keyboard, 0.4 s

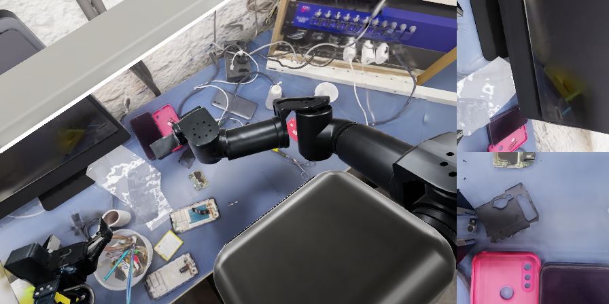R -99 839 256, 0 100 0, -52 0 85, 27. L -347 631 -1, -25 57 78, 95 -2 32, 107. Camera 853, 0 96 27, 100 0 0

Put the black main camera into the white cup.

R> r1 x27
